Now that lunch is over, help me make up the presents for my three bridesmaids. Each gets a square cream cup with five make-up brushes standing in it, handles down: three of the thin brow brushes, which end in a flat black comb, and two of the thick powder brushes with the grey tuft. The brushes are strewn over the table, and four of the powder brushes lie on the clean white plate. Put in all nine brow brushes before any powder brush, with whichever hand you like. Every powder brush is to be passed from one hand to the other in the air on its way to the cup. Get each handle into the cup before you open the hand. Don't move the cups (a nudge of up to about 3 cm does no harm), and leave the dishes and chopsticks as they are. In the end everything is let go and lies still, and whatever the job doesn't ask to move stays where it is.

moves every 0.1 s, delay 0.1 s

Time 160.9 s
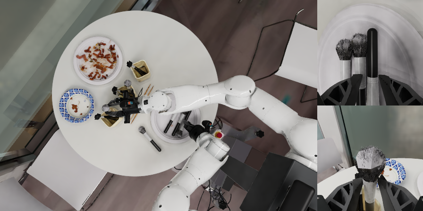C586 R440737262405530489492510599018e581703277 L536773249462580547573557463022e511671181

R500527499 L500505501
R501521499 L500503501500499500478
R501514499 L501502501500499500478
R500506499500500500525 L501501500500500500484
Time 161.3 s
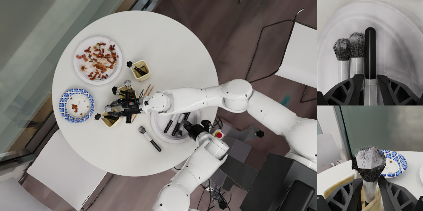C586 R440744262405530489492511599018e580705274 L536774249461579547573557464017e511672181

R500504499500500500525 L501501500500500500484
R500502499500500500519 L502501500500500500484
R501502498
R501501498 L500494499
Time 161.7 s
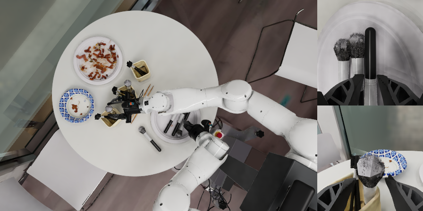C586 R440745262405530490493511599041e580705274 L536774249461579547573558464017e511671181

R500501498 L499487499
R506499499 L493479501
R512498500 L489476503
R519495500 L484477503501502503490
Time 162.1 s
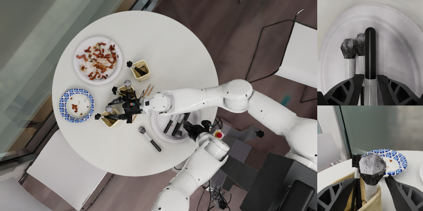C586 R442745262405530490492510599041e583706276 L534768249462580546574557463017e510667179

R522492498 L482479503502504506490
R523489497501498499500e525506512 L480482503502505511490e501479503
R523487496502497498500e524504512 L479485502502506513490e504481508
R522484497502496497500 L478485503502507515490
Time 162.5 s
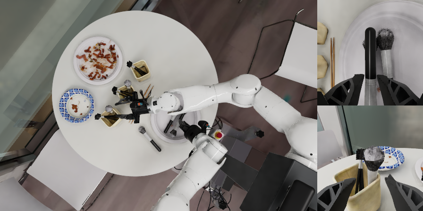C586 R452742261406533488491508599041e591707282 L526761250455573551563567460017e509660179

R521485496504495495500 L476486502502508516490
R519484496506494494500 L478488502502509516490
R517483495506492493500 L476488501502508517490
R516483494507491492500 L476489501502508517490
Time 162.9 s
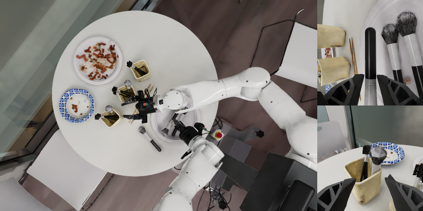C586 R461737260412544483482502598041e597703288 L517756251446560559541580456017e511656181

R516483494508491491500 L476489502502508517490e508490512
R515483493508491491500 L475489502502508517490e509491513
R513484494508491491500 L474488503503508517490
R512485494508491491500 L473489502503507517490
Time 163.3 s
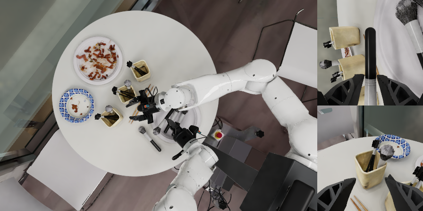C586 R468732258422558478469494595041e596694293 L507752252441544567515588455017e513654185

R511485495508491491500 L475490502502508517490
R510485495508491490500 L477491502502508516490
R509485496509491490500 L476490502502508516490
R508486496509491491505 L476489502502508517490
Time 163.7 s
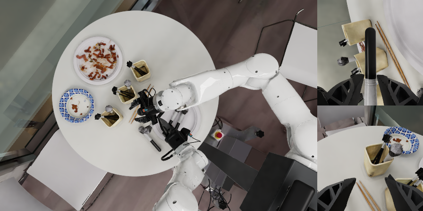C586 R473726255435572476455489589041e592684295 L497748253441528575489590458017e513655186

R508488496508491491505 L476488502502508517490
R507489496508491490500e483461500 L477489502502508516490
R506489497509491490500e482457498 L477488502502508517490
R506489499509492491500 L479487501502508517490
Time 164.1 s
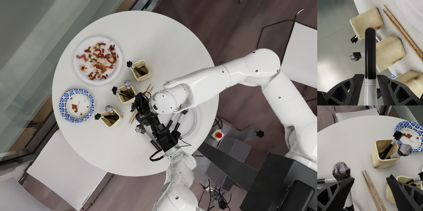C586 R476722253450583477441487580046e585672295 L488743253445512583463585463017e513657186

R505492500508493492500 L483488501502507515490
R502495500505496495500 L490492501502504510490e494507491
R503494499505496495500e491473493 L492493501502504509490e493508489
R506493497506495494500e489467490 L490491501502505510490
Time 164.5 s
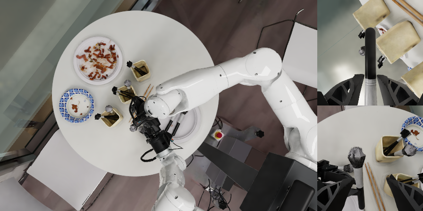C586 R479720252460590480433487573046e580660292 L483739254451501587446578469017e512659185

R503492497505496496500 L493493501501504508490
R502496497502498498500 L496497500501502505490
R502497497501499498500 L499498500501502503490e494504489
R502496496e497484495 L499498500500502503490e493503487
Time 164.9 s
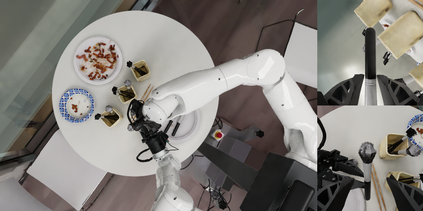C586 R480718250465592482430487570046e578652290 L481738254455496589438573472017e511661183

R502496495502499499500e498482494 L498496500
R503496498503499499500 L500496502501501502490
R502498497 L500497501
L500498501
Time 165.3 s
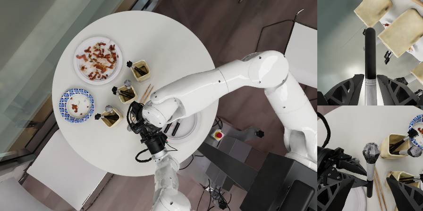C586 R480716249466593484429486569046e577648288 L480737254456495589436572472017e510662181

hold
hold
R498508498
R495515497
R492525496
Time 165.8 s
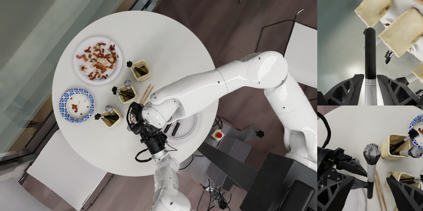C586 R480719248466593484429486569046e575650287 L480737254456495590436572473017e509662180

R489530495e488509491 Le496502491
R491528496500500499496e489506491 Le495502489
R493523499
R495515499500500500489
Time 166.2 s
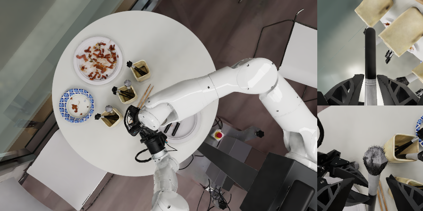C586 R476729246467593484429486569043e572653285 L480737254456495590436572473017e509662178

R497510499500500500491
R498504500500500501462
R499502501500500500465e499491497 Le495503489
R501501498499500499480e498488496 Le495503489
